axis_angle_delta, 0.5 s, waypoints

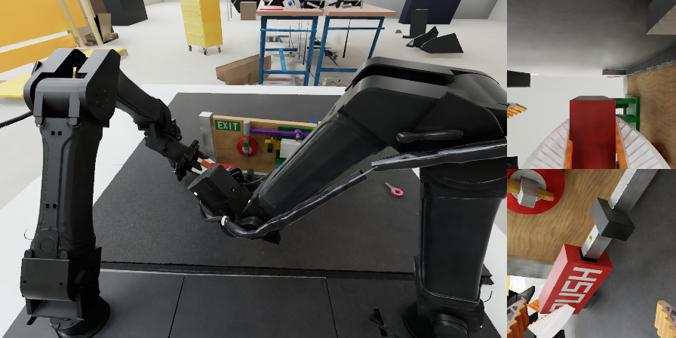R 286 49 90, 91 9 -40, -33 -43 -84, 68. L 371 126 62, -15 -87 -47, 99 -16 -2, 20. Camera -123 -2 487, 76 2 -65, 2 -100 0

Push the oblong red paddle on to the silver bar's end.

right position: 0.0 0.0 0.0; gripper: 6.9
left position: -0.3 -1.2 0.2; rotation: -0.49 0.04 -0.87 0.8; gripper: 0.4
